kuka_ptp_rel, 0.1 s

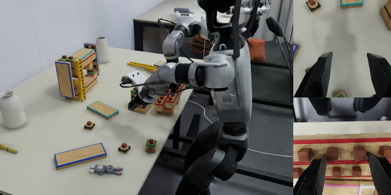R joints -105 -41 85 -18 12 -3 78, 180 -12 97, -16 0 -99, 2 100 0, 45. L joints -92 121 -87 -29 -93 35 -12, 254 229 131, 57 -29 -77, -44 -90 1, 42. Camera -87 1000 638, 31 -81 -49, -93 -36 0

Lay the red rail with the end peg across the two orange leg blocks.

R: PTP_REL {A1 0.30, A2 0.58, A3 0.29, A4 1.35, A5 -0.32, A6 -0.50, A7 0.03}
R: GRIP(0.0)
L: GRIP(41.1)
